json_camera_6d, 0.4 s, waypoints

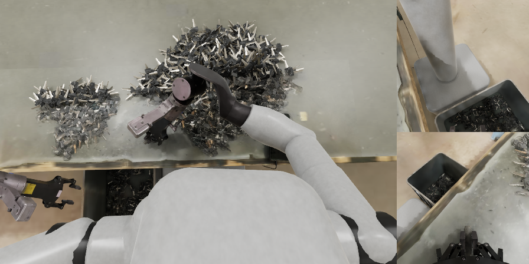R -165 22 756, -56 56 61, -64 -76 11, 10. L -396 195 705, 58 36 73, -39 91 -14, 42. Camera 788, 0 -15 -99
{"right": {"position": [-0.165, 0.022, 0.756], "rotation": [-0.520, 0.330, -0.788, -0.643, -0.758, 0.107], "gripper": 0.010}, "left": {"position": [-0.396, 0.195, 0.705], "rotation": [0.718, 0.203, -0.665, -0.389, 0.910, -0.142], "gripper": 0.042}}

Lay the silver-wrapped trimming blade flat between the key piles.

{"right": {"position": [-0.173, 0.017, 0.773], "rotation": [-0.495, 0.414, -0.764, -0.731, -0.674, 0.108], "gripper": 0.000}, "left": {"position": [-0.396, 0.195, 0.705], "rotation": [0.718, 0.203, -0.665, -0.388, 0.911, -0.141], "gripper": 0.042}}
